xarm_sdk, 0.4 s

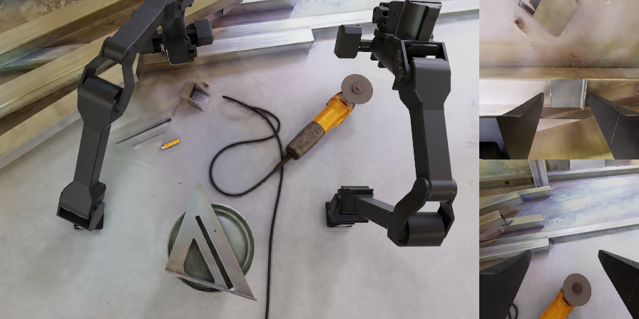R 356 -313 281, 76 -2 -65, 0 -100 2, 86. L 431 115 61, 10 1 -100, -20 98 -1, 58. Camera -115 53 966, 26 -11 -96, -2 -99 11
right.set_servo_cartesian([356.3, -312.9, 280.5, 177.9, -49.6, 1.4])
right.set_gripper_position(850)
left.set_servo_cartesian([431.2, 114.7, 61.3, -179.4, 5.5, -168.2])
left.set_gripper_position(573)

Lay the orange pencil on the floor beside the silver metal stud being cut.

right.set_servo_cartesian([356.3, -313.0, 280.8, 177.9, -49.6, 1.4])
left.set_servo_cartesian([391.2, 114.9, 90.1, -177.3, 4.3, -150.8])
left.set_gripper_position(616)
